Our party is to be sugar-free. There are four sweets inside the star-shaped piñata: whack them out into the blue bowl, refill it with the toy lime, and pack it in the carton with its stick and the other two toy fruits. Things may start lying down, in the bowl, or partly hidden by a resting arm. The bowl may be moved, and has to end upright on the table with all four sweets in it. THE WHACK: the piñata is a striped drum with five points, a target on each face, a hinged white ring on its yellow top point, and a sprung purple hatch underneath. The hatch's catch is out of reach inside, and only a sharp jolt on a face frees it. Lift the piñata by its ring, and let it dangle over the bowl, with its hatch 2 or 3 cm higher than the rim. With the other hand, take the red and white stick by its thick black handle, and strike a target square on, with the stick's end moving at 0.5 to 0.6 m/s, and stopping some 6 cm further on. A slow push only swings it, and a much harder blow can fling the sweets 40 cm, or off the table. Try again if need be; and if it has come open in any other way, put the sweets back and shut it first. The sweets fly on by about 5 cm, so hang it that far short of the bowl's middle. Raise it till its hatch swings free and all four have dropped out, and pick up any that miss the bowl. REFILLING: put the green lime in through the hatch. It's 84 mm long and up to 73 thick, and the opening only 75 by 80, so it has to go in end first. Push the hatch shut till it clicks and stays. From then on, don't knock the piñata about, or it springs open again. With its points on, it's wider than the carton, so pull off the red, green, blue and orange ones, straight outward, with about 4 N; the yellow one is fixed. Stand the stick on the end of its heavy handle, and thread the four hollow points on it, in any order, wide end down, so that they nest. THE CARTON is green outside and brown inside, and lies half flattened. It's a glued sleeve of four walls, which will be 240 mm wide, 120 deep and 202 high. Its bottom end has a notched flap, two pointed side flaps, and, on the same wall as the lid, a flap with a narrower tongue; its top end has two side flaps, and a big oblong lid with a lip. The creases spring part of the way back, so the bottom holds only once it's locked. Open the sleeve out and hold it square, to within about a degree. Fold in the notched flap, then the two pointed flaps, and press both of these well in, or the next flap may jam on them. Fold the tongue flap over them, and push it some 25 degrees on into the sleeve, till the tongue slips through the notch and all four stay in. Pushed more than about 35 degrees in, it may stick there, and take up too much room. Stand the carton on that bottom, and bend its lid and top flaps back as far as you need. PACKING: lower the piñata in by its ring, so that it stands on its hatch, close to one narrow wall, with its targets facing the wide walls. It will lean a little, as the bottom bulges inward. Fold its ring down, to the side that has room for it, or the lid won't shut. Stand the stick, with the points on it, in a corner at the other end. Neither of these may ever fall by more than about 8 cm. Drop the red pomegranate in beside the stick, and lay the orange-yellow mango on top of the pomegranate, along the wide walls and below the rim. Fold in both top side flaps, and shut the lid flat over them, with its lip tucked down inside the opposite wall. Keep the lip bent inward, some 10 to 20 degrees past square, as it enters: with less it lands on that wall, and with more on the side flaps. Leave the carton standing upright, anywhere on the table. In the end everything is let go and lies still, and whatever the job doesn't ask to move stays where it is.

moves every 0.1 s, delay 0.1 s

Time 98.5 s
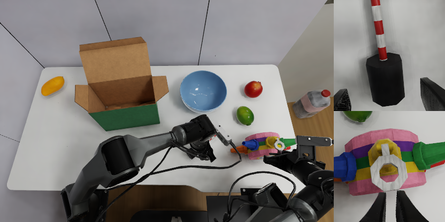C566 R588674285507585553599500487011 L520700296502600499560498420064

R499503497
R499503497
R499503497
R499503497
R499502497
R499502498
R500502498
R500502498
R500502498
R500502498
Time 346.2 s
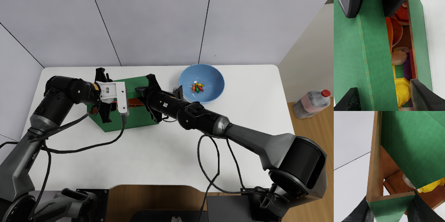C566 R469651333430544556508583444030 L451652329524590537513534407047

R501508498 L500502497
R501508498 L500502497
R501508498 L500502497
R501508498 L500502497
R501508498 L500502497
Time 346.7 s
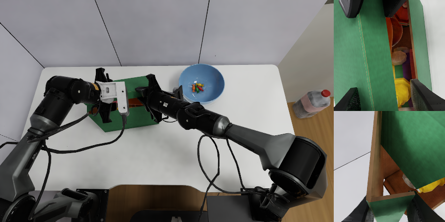C566 R469651333430544556508583444030 L451652329524590537513534407047

R501508498 L500502497
R501508498 L500502498
R501508498 L500501498
R501508498 L500501498
R501508498 L500501498
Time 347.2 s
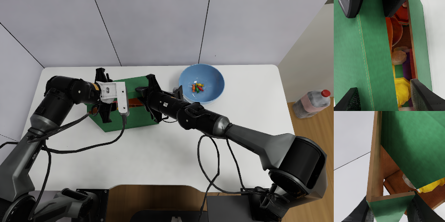C566 R469651333430544556508583444030 L451652329524590537513534407047

R501508498 L500501498
R501508498 L500502498
R501508498 L500501498
R501508498 L500501498
R501508498 L500501498
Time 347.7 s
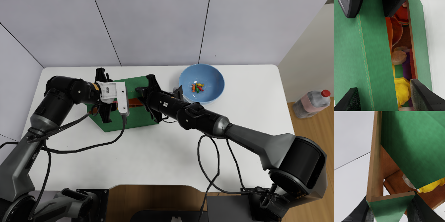C566 R469651333430544556508583444030 L451652329524590537513534407047

R501508498
R501508498 L500500500499501500495
R501508498 L500499502499501500495
R501508499 L499497505499501500495
R501508499 L499495507499501500495
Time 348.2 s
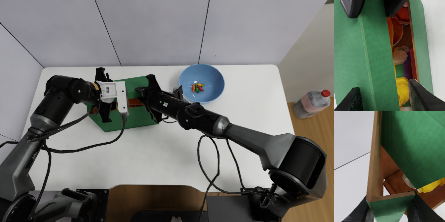C566 R469651333430544556508583444030 L451651329524590536513534407043

R501508498 L499495508500500499495
R501508498 L498494509501500499495
R501508499 L499495508501499499495
R501508499 L500496506501500499495
R501508499 L500496505501499498495
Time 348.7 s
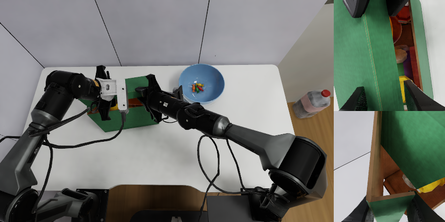C566 R469651333430544556508583444030 L451651330523591534511532406035

R501508498 L499496505502499498495
R501508498 L499496505502499498495
R501507499 L499497505502499499495
R501507499 L499497504501499499495
R501507499 L499497503501499499495
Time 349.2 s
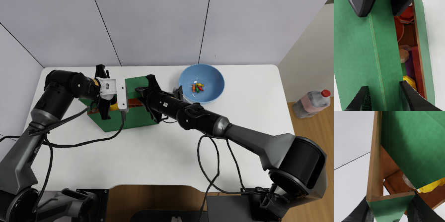C566 R469651333430544556508583445030 L451651331523591535512533406028

R501507499 L499497504501500499495
R501507499 L500497504501499499495
R501507499 L499497504501499499508
R501507499 L499497504
R501507499 L499497504
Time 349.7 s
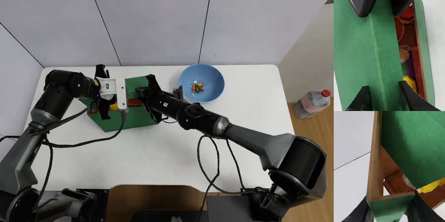C566 R469651333430544556508583445030 L451650331523591535512533406026

R501507499 L500497504
R501507499 L499497504
R501501499499500499537 L499497504501499499507
R501496499499499500537 L499497504
R507489497499500500525 L499497504
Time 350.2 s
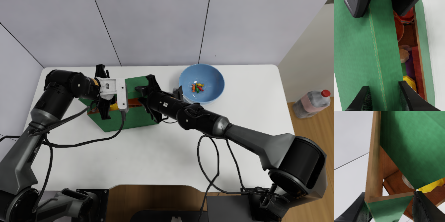C566 R469652333430545555508583444050 L451650331523591534512533406026

R513481497500500502506 L499497504
R522477495501502502500 L500498504
R531477495501503503500 L500498503
R536480494501504502500 L500499502
R537482494502504502500 L500499502
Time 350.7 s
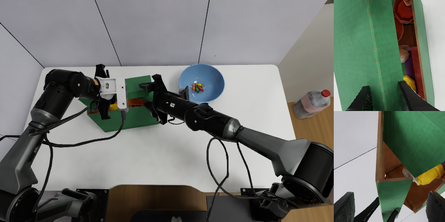C566 R475647330429545555507582443065 L451650331523591534512532406026

R535484495500504501500 L500501501502500499500
R533486496498503500500 L501504500504500499500
R530493501491501498500 L501507498507500500500
R528501504486500496500 L501511497510500501500
R526505506482499493500 L500513497512500502500
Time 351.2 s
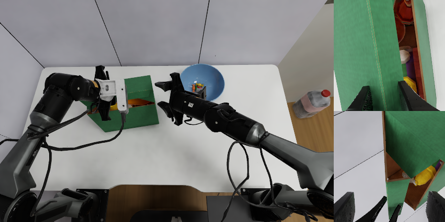C566 R488645328432549555506578437065 L451651330524589538512536407026

R524503506481500493500 L500514497514499502500
R519501505485500494500 L500514497515499503500
R514503504489501495500 L500514497515500503500
R508501503494501497500 L500514498515500503500
R505499504 L500513499514500502500
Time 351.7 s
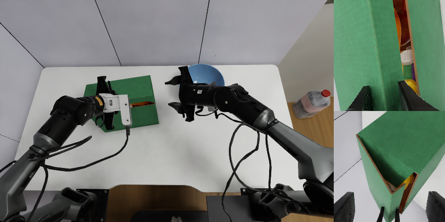C566 R495647329436565541512561422065 L451656328521582553511552415025

R504497504 L501510499510500501500
R503496504 L500508500509500501500
R503495504 L500508500509500502500
R503495504 L500508500510501502500
R503495504 L500506501508501501500
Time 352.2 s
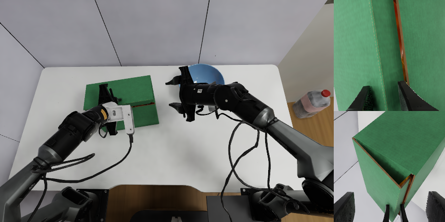C566 R496648329437566540512559420065 L452660327519575563511563423025

R503496504 L500506501508501501500
R503496504 L500506500508501501500
R502496503 L500506500505501501500
R502496503 L501506499503501501500
R502496503 L501506498
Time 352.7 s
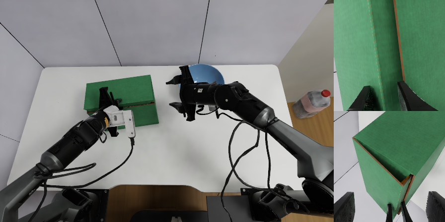C566 R496647329437566540512559420065 L451661328518568571510570429024

R502497503 L501506498
R502497502 L501506498
R501497502 L501506498
R501497502 L501506498
R501497502 L501506498
R501497502 L501506498
R501497502 L501506498
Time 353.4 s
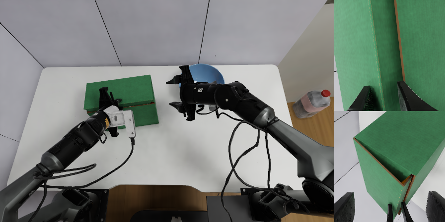C566 R496647330437566540512560420065 L451661328518568571511571430024

R501498502 L501506498
R501499501 L501506498
L501506498
L501506498
L501506498497501500500
L501505498496501500500
L501505498492502500500
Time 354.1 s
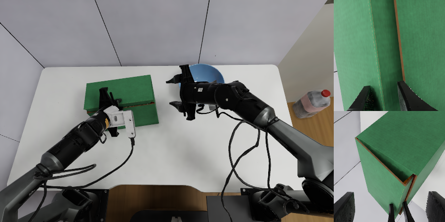C566 R496647330437566541512560421065 L451661328518568571510571430024

L500504498489501499500
L501504498486501499500
L501503498484501498500
L501502498483501498500
L501501498483501498500
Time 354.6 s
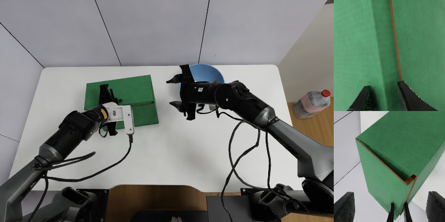C566 R496647330437566541511560421065 L451661327520578559510559420024

L501501498484501498500
L501501498485501498500
L501501498489500498500
L501501498491500499500
L501501498495500499500
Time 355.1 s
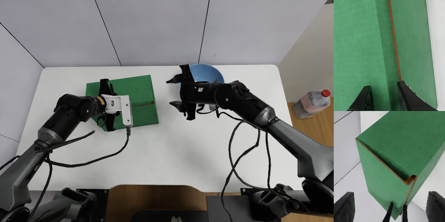C566 R496647330437566541511560421065 L452661327522587544512542410024

L501502498497501500500
L501502498
L500502498
L500502498
L500502498
L501502498
L501502498
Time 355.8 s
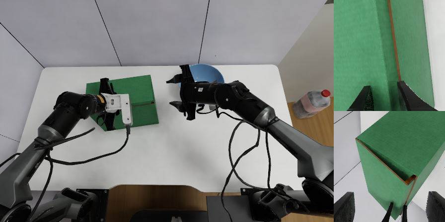C566 R496647330437566541511560421065 L452661327523588542511541409024

hold
L500500499499500500518
L501499499499500500518
L500498499503500500510
L499497500508499500500
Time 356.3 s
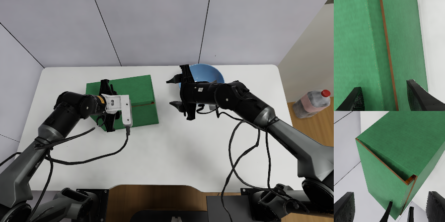C566 R496647330437566541511560421065 L451662326522589540511538408041

L498502499511499500500
L498506498512499500500
L498510498508500500500
L498513498504500501500
L498513498
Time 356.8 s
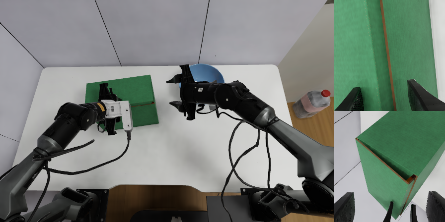C566 R496647330437566541511560421065 L451663326523584550512548413042

L498512498
L499512498
L499513498
L498513498
L498512498
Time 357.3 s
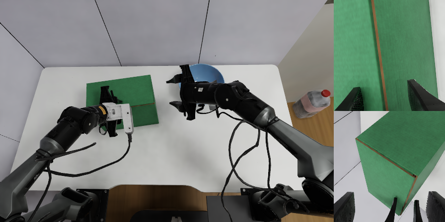C566 R496647330437566541511560421065 L451666326523583551513550414042

L498513498
L498513498
L498513498
L498512497
L498512497
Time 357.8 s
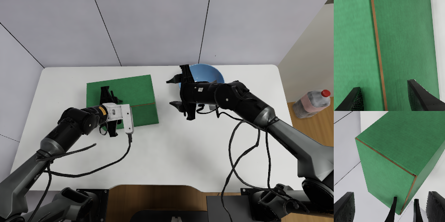C566 R496647330437566541511560421065 L451666326523582552513551415042

L498513497
L498512497
L498512497
L498512497
L498512497
L498512497
L498512497
L498512497
L498513497
L498512497
L498512497
L498512497
L498513497
R504501498502498498500 L498508496
R508502496503496496500 L498503495
R518504492506493491500 L498492492
R526507487508489488500 L499480490
R533510483510487485500 L496474487497497500500
R535512481511485483500 L493470488499494497500
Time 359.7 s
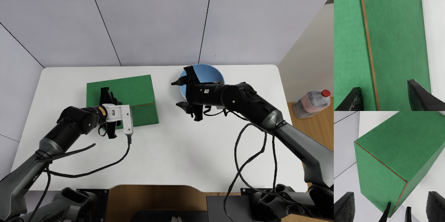C566 R502647328440568542522564426065 L451665323521585547512546412042

R536512480511485483500 L488475489500488494500
R537512480511484482500 L483483487499484492500
R537512480511484482500 L479490485498480490500
R537512480511484482500 L477495483497479490500
R538512479510485482500 L478498482496478489500
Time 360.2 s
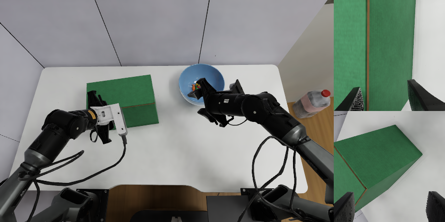C566 R518650321447574542549567444065 L445660316519587546531539413042

R539513479510485482500 L479499482496478489500
R540513479509485482500 L480499483497478489500
R540513479509484482500 L480498483498478490500
R527509485506489487500 L487497490500484493500
R526509484506489487500 L487497490500484493500
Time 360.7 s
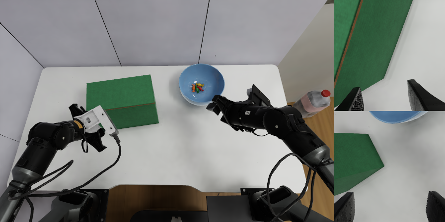C566 R534653314456578544572560465065 L436661308516588544559527424042

R531510483507489485500 L485497489500483493500
R526509485505491488500 L488497492500486494500
R528510484505491487500 L488497491500485494500
R532511483505490485500 L487498490501483493500
R527510485504491487500 L488497492501485494500
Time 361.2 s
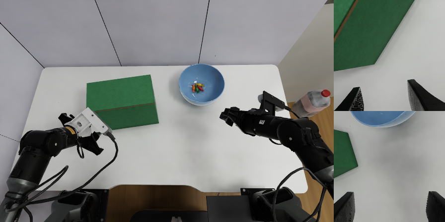C566 R545655309464581547584550479065 L431662303514589543575519437042

R529510483504491485500 L488498492501485494500
R532511482504492484500 L487498491501483494500
R529510484503493486500 L489497492502485494500
R531510483502494485500 L489497492502484494500
R534511481501494484500 L488498492502484494500
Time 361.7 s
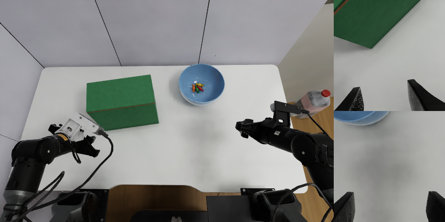C566 R558658303475583550594534491065 L426663298511589544588512454042

R531510482501494485500 L489498493502485495500
R530510482499495485500 L490498493502485495500
R528510484498496486500 L491497494502486496500
R526509485497497487500 L491497495502487496500
R522508487497497489500 L492497496503489497500
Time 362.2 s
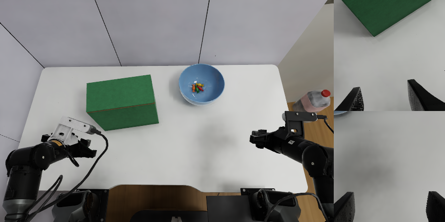C566 R571660297490585552599515495065 L422664295508589544596505472042

R513506490498498493500 L494497498503492498500
R510507491497498495500 L494497498503492498500
R509506492497499496500 L494497498503491498500
R509506492497499496500 L494497498503491498500
R508505493497499496500 L494497498503491498500
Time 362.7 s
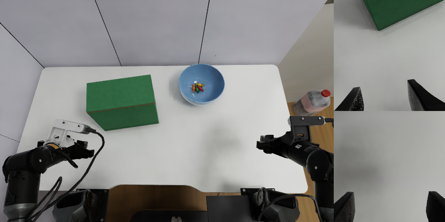C566 R578661294498586551600505496065 L420664293506589545599502483042

R507505493497498496500 L494496498503492498500
R506505494497498497500 L495496499503493499500
R503505495497499498500 L495497499503493498500
R501504496 L494497498503492498500
R499504497 L495497499503494499500
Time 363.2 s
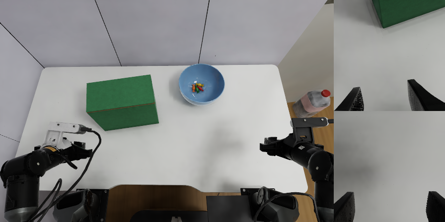C566 R581662293502587550600500496065 L418664291504589546600499493042

R498504497 L498497501503497500500
R498503497 L499496502503499501500
R498504497 L499496502503499501500
R498503497 L498496502503499501500
R498503498 L498496502503499501500
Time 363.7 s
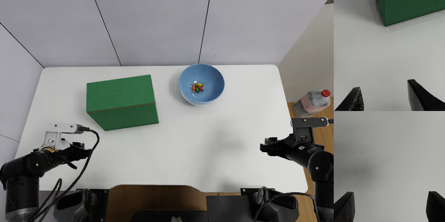C566 R581662292502587549600500496065 L417664290504589546600497497042

R498503498 L498496502503499501500
R498503498 L498496502503500502500
R498503498 L498496502503500502500
R498503498 L498496502503499501500
R498503498 L498496503504499501500
R498502498 L498496502503500502500
R499502499 L498496502503500502500
L498495503504499501500
L498496503504499501500
L498496503503500502500
L498496503503500502500
L498495503503499501500
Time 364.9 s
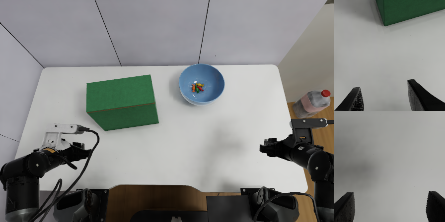C566 R581663292502588548600500497065 L417664290504589546600497497042

L497495503503499502500
L497495503503500502500
L497495503503500502500
L497495503504500502500
L497495503504500502500
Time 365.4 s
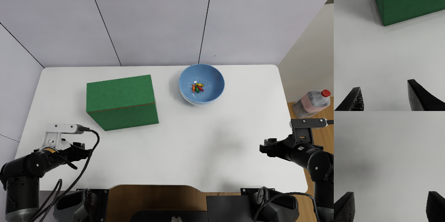C566 R581663292502588548600500497065 L418664290504589546600497498042

L497495503503500502500
L497496503503500502500
L498496503503500502500
L498495503503500502500
L497495503504500502500
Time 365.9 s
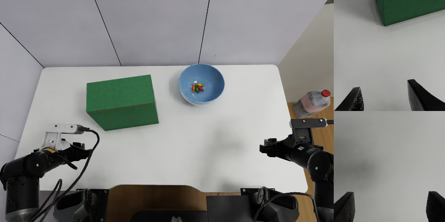C566 R581663292502588548600500497065 L418664290504589546600497497042

L497496503503499502500
L497496503503500502500
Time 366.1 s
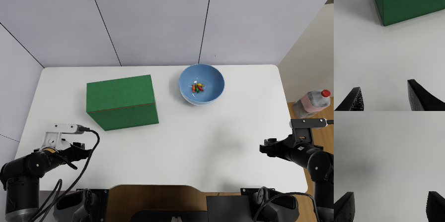C566 R581663292502588548600500497065 L418664290504589546600497497042

done
